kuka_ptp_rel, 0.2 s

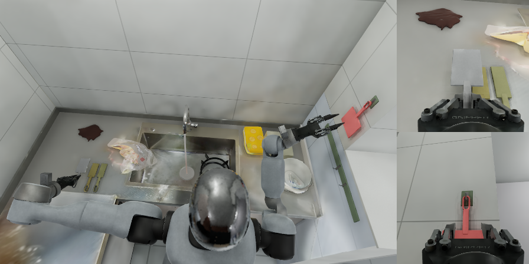R joints -43 76 28 101 -22 -27 64, 481 -522 712, 16 -82 55, -99 -16 3, 45. L joints 63 17 50 -69 -113 -17 44, 302 742 270, 68 -7 -73, -2 -100 8, 14. Camera -149 42 1443, 57 3 -82, 8 -100 2

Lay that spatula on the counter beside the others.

R: PTP_REL {A1 2.36, A2 -0.16, A3 0.35, A4 -1.33, A5 1.68, A6 -1.41, A7 0.85}
R: GRIP(45.5)
L: PTP_REL {A1 0.37, A2 -0.71, A3 -0.55, A4 0.86, A5 0.88, A6 0.08, A7 -1.65}
L: GRIP(0.0)
